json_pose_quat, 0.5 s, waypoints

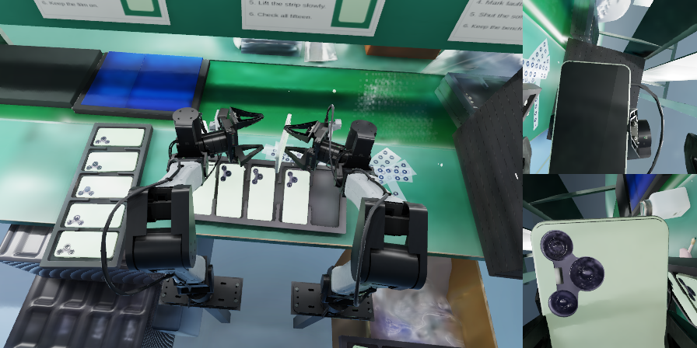R 352 -31 209, 39 92 -10, -17 -3 -98, 71. L 355 50 223, 40 -91 -7, 22 3 97, 97. Camera -126 16 832, 51 2 -86, 7 -100 1
{"right": {"position": [0.352, -0.031, 0.209], "rotation": [0.667, -0.713, 0.200, -0.083], "gripper": 0.071}, "left": {"position": [0.355, 0.050, 0.223], "rotation": [0.680, 0.694, 0.226, 0.068], "gripper": 0.097}}

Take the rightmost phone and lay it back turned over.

{"right": {"position": [0.356, -0.015, 0.214], "rotation": [0.685, -0.707, 0.175, -0.021], "gripper": 0.060}, "left": {"position": [0.347, 0.034, 0.220], "rotation": [0.683, 0.700, 0.202, 0.043], "gripper": 0.098}}
